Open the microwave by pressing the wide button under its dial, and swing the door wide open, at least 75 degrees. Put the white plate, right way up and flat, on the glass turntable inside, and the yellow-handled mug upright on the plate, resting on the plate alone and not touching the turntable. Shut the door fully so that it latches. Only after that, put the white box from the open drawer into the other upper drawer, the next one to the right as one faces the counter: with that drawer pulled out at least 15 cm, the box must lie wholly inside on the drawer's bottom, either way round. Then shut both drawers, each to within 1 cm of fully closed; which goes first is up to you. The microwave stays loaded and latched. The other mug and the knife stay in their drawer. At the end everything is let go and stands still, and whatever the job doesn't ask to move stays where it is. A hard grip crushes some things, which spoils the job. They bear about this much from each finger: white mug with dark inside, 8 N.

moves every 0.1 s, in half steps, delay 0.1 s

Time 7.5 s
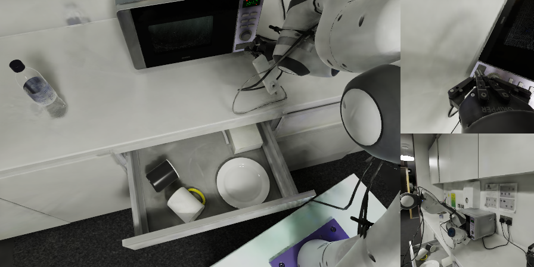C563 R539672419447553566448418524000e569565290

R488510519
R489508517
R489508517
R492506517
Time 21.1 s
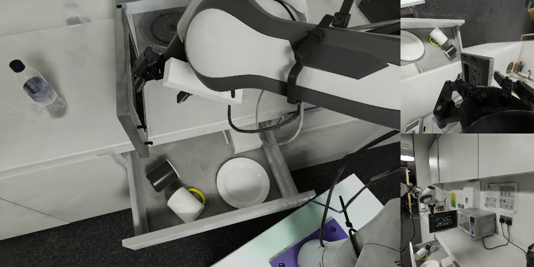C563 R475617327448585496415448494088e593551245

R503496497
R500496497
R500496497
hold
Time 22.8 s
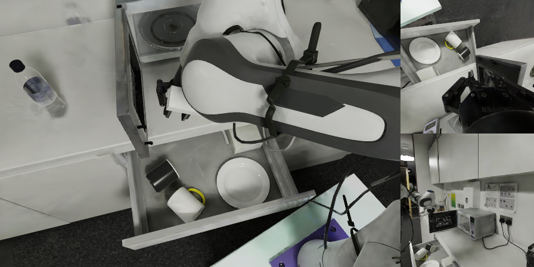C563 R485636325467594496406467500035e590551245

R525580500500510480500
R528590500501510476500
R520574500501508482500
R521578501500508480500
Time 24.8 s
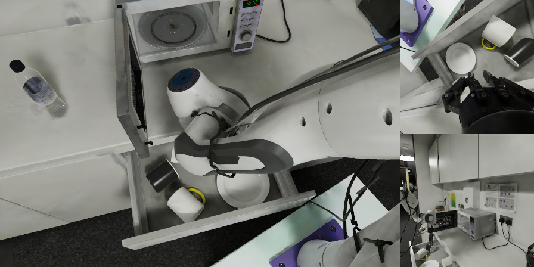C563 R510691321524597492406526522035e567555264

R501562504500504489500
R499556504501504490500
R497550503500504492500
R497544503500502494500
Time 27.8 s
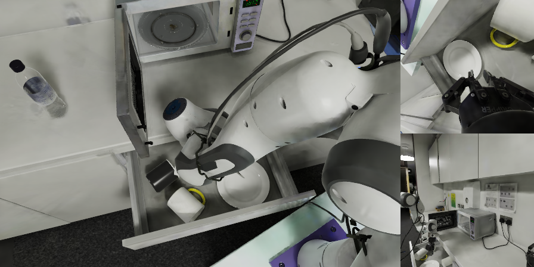C563 R515715321536593490411538525035e552565278

R510556498
R506552500
R501536501
R500536503500500497500
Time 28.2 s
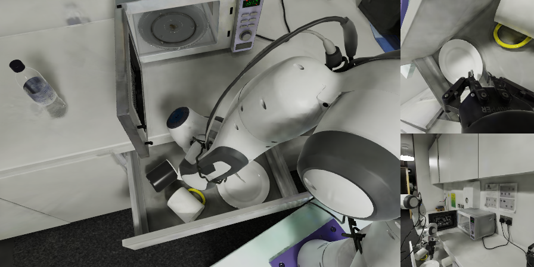C563 R517723320537592489411539525035e548569282

R499534501
R497532503
R499524501
R500514503
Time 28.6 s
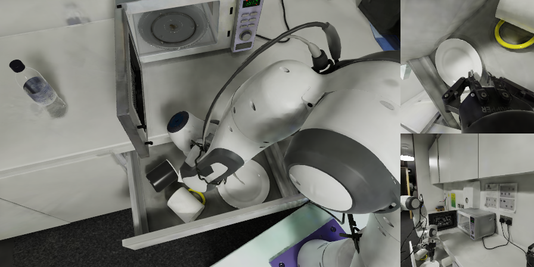C563 R517728320538592489411540524035e546571283

R507504501500502494500
R513500498497502492500
R514498497498502490500
R518496495497502489500
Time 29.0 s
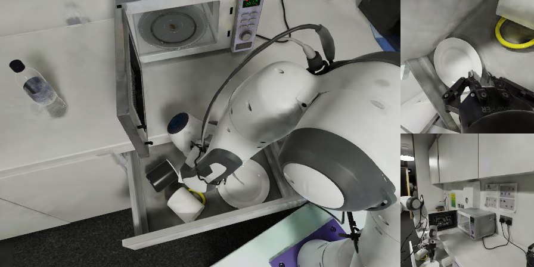C563 R517729320539591489412541525035e545572284

R523494494497502486500
R523494494496502487500
R518498495497502489500
R513502496497500492500
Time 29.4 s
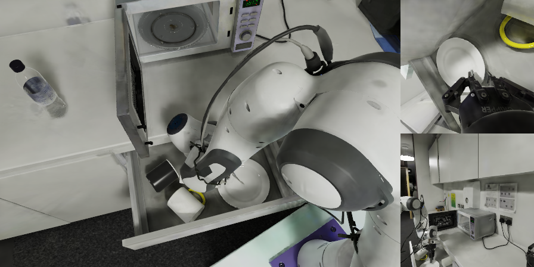C563 R519729320542590488413543524035e545572284

R511502497497500492500
R511500497498502493500
R508498497498502493500
R508498497498502493500
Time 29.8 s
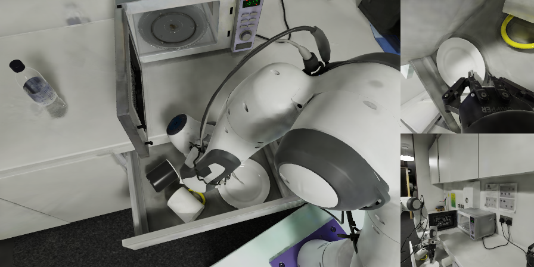C563 R519729320543590488414544524035e544573285

R508498497498502493500
R508498497497502494500
R507498498
R507498498
R504498499
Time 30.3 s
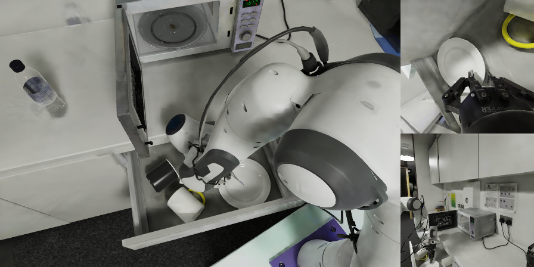C563 R520729319545589487415546524035e544573285

hold
hold
hold
hold
R500498500500500500465
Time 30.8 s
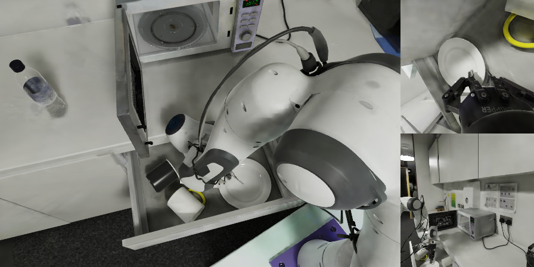C563 R521729319545588487415547524035e544573285

R500498500500500500465
R500498500500500500467
R500498500500500500477
R497500500501500501483
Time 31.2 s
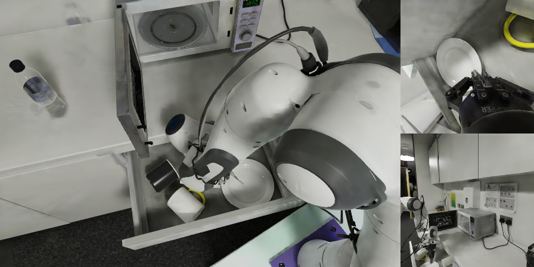C563 R521729319545588486415547524017e544573285

R497500500501500501483
R497500500501500501483
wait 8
R499474501500498497490
R499450504498498493490
R509416514497496492490
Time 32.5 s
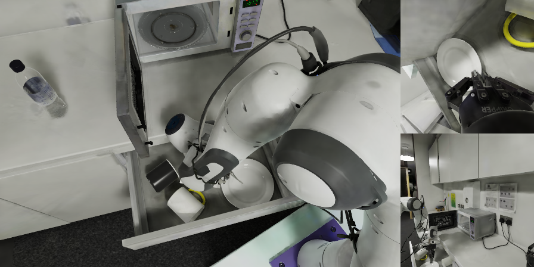C563 R521727320546588487416548525016e546571283

R520390522497494494490
R529378519497480494486
R538374512496468493488
R542392491497456489490
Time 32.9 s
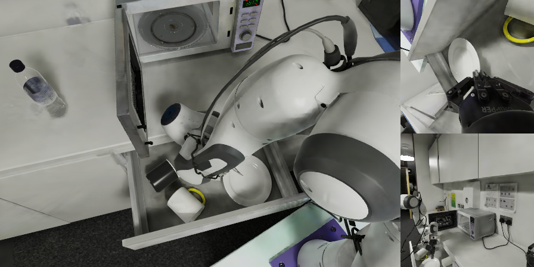C563 R522714323549587490416549521008e550567279

R539408471497448486492
R533422457495444485493
R530428451495442482494
R529426456497442480495
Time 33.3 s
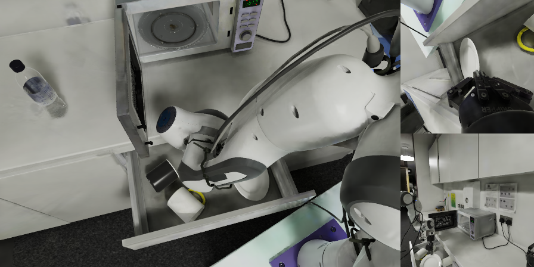C563 R524703320554584503416554500006e556560270

R530420463498442479495
R525412468501442476495
R521406476504444476495
R514398483509446473495
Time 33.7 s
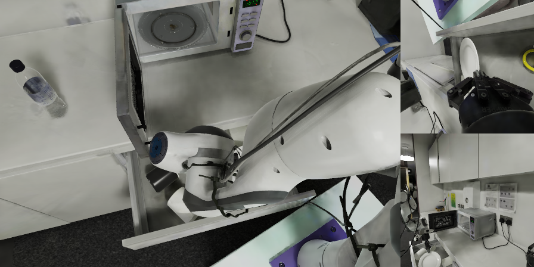C563 R525695315558579520424561478006e561556262

R508394489512448470495
R501390493514450469495
R499390496515450467495
R496390499516450469495
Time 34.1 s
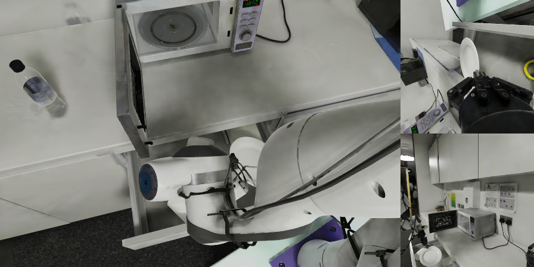C563 R524682313559570541439571466006e567554255

R496390499518450467495
R494394506518450467495
R493396513519450469495
R485406536518450473495
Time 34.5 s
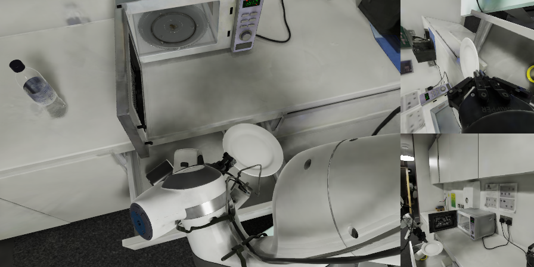C563 R520670313554558561457581460006e572552250

R481416554517448474495
R479432574514450480495
R473448585510452484495
R476464580505460489495
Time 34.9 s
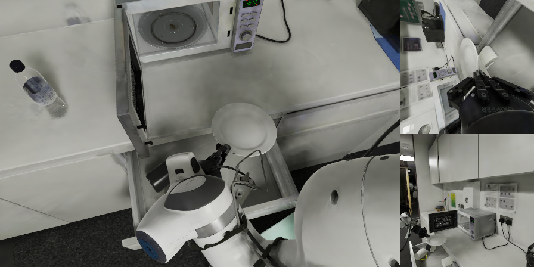C563 R515662322540548578474588459006e576551247

R477470587504462490495
R475472590506462491495
R473472588506462491495
R472472590506462491495
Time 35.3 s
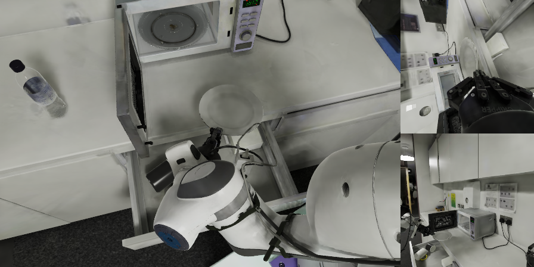C563 R510660334525545586483589458006e578551247

R469470592506462491495
R470470588506464491495
R469470592507462493495
R466470593507462493495
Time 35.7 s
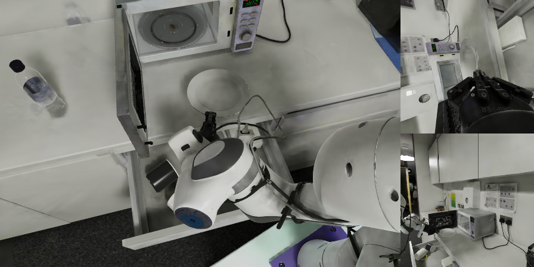C563 R505659346509543590492590458006e579551249

R466470590507466493495
R473474571506476494495
R471478564507480496495
R470480560506482497495
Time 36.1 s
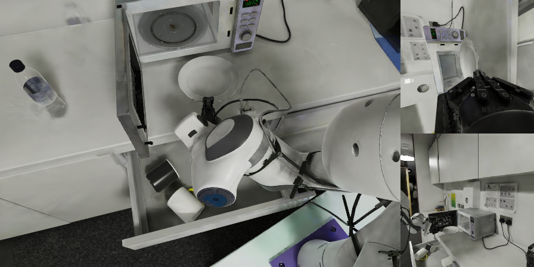C563 R502657355494541591501591459006e579551252

R471482558507484498495
R476482557506486497495
R478482551506488497495
R480482547504490499495
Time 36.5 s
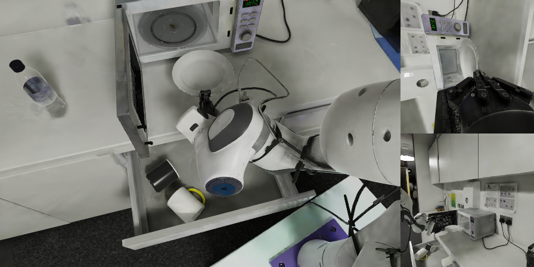C563 R499656360488540591505592460006e578551254

R481482546506492500495
R482482544506492500495
R484482543506492500495
R485482541506494500495
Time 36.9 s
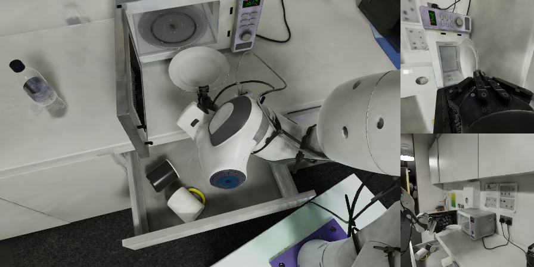C563 R498656362484540591507592461006e577552256

R488482536504496499495
R491482530
R491482527
R492480526
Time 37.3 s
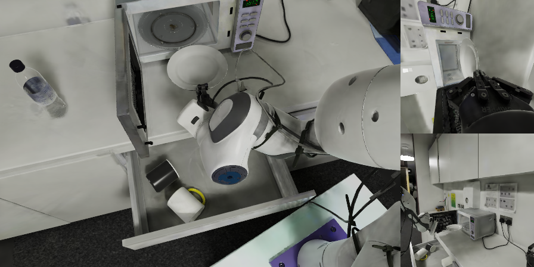C563 R497656364483540590507592461006e576552257

R493480524
R495484523
R496490516
R499496507
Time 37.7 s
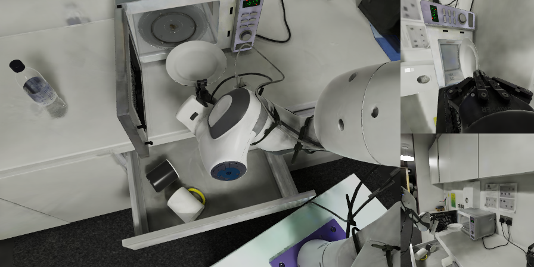C563 R496654367483538591507593463006e576552257

hold
hold
hold
hold
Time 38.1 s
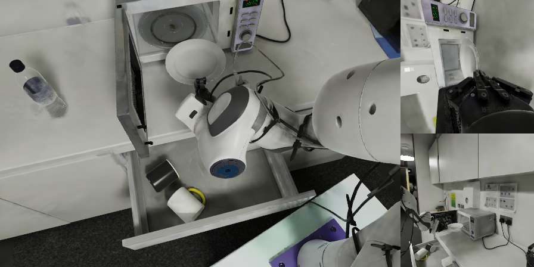C563 R496654367483538591508592463006e575552258

hold
R491502527
R481504554
R470508580497500500495
R472510570
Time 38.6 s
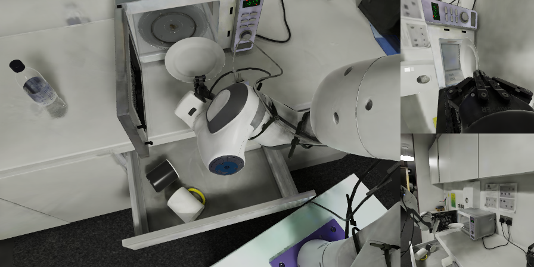C563 R495653371483538591508593463006e573553260

R467514577
R462516580
R458514590
R464514571
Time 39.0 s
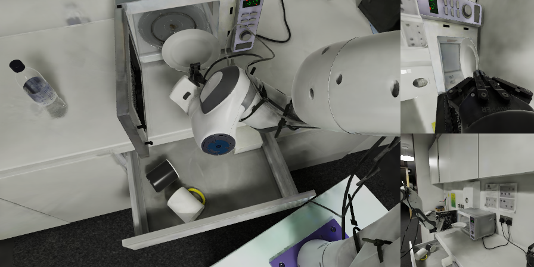C563 R491654382483539591508592462006e568555267

R465514574497500500495
R463516578
R460514587494498500495
R458516595
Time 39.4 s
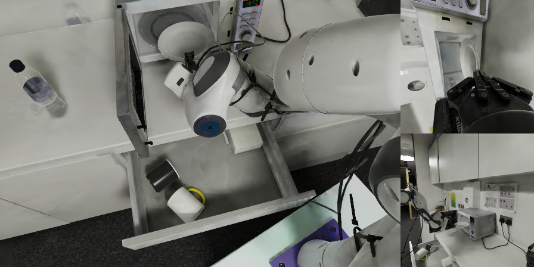C563 R487655393483539590508592461006e563559274

R458518601
R460520587
R460522587494502500495
R459524588493502502495
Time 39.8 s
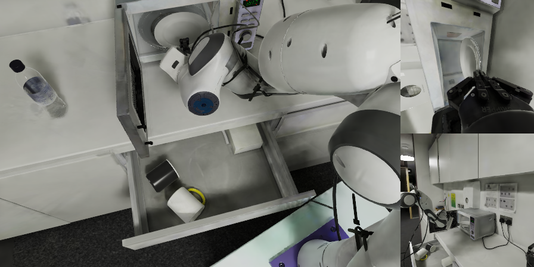C563 R484656406483541590509591461006e558565283

R466518570493502502495
R467518568
R470518563
R470518560
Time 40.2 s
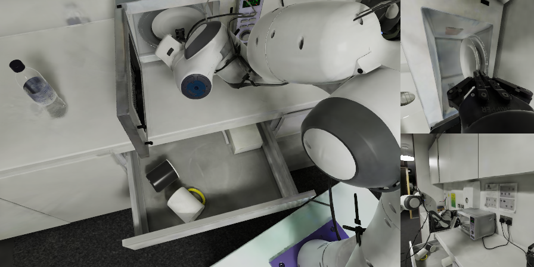C563 R480657416483542589509591459006e554570289

R475516546
R478524537496502501495
R481528529
R482530524
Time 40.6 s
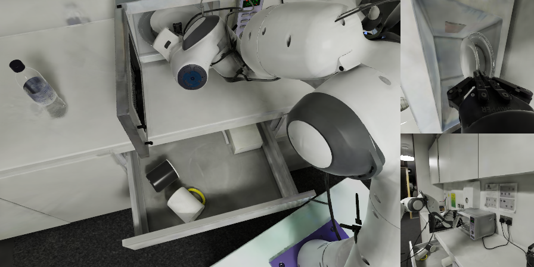C563 R479658422483543589510590459006e552574294

R483530520
R486524514
R487524507
R489524503
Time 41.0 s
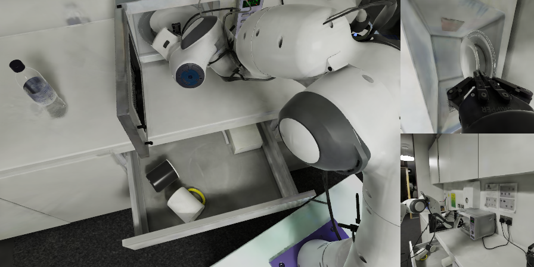C563 R478661425484543589510590458006e551577296

R492526500
R492528500
R493522499
R492516500
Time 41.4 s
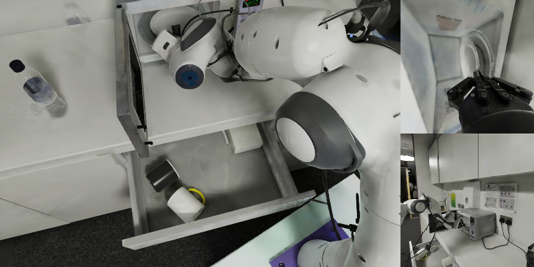C563 R477663425484543589511590458006e550578297

R492512500
R493512499
R493512499
R493512499
R493512499
R494512497
R496510496
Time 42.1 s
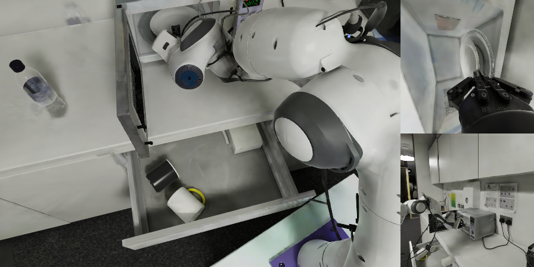C563 R477664425484543589509590458006e550579297

R496510496
R497508494
R497508494
R499508496
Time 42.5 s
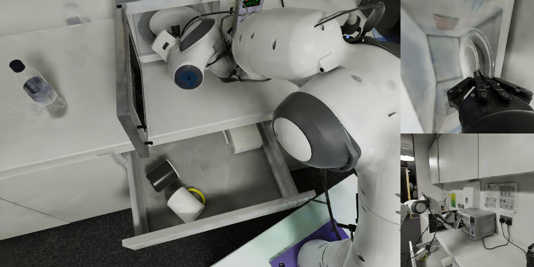C563 R476664425483543589508590457006e550579297

R500508494
R500508494
R500506494
R501506496
R501504496
R503504497
R503502497
R503502497
R503502497
R503502497499500499514
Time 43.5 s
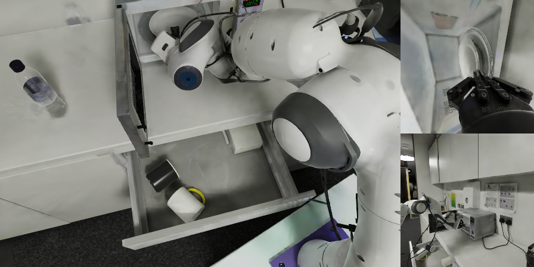C563 R476664425483544588508590457006e550579297

R503502497497500500514
R504502499497500500513
R503492503500500500505
R503494503
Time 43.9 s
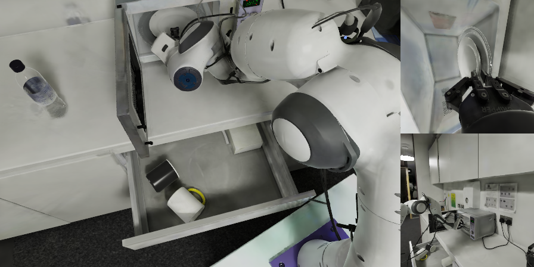C563 R476665424483544588508590457020e550579297

R504496501
R504496501
R504496501
R504496501
R504496501
R504496501
R504496501
R503496503
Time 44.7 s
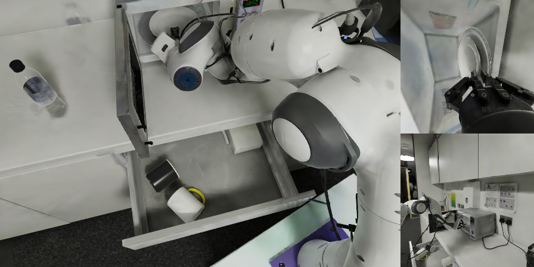C563 R476665425484544588509590457020e550579297

R504496484
R507496467
R509494445
R511492425
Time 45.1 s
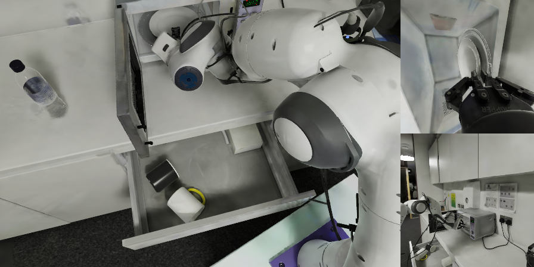C563 R477665423484545588509589456019e551577296

R515484406
R518478395
R522466391
R518462420506502503500
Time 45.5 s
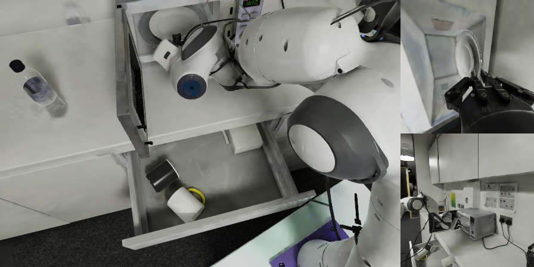C563 R479664411483547586510588454019e553571290

R520454422506504503500
R523454422506508503500
R524454412503510503500
R520460430503510503500
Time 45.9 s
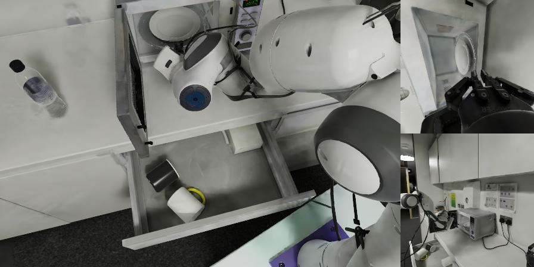C563 R481660400483548586509588453019e557564282

R524466423499514501500
R530472420494520500500
R532476412490522502500
R534478405486528500500
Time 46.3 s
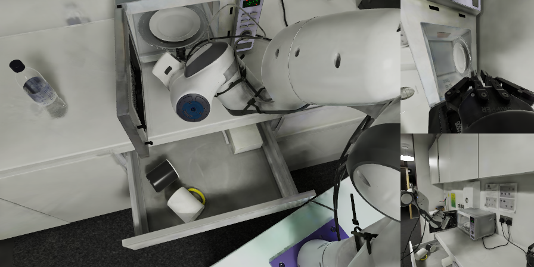C563 R483658388488553584504585447019e562559274

R536482402483532500500
R534484419486528500500
R534486419486528500500
R537490416483530500500
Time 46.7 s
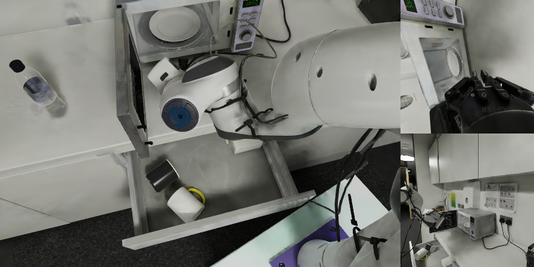C563 R487657375499562579495579438019e566556267

R533490429484528499500
R531488424483528500500
R533488417480530500500
R528488430483526500500
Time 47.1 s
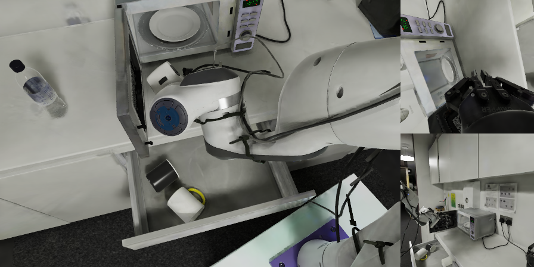C563 R491659364509571570484570431019e569554261

R530488423483528500500
R531488419482530499500
R528488427484526499500
R523492422483526500500
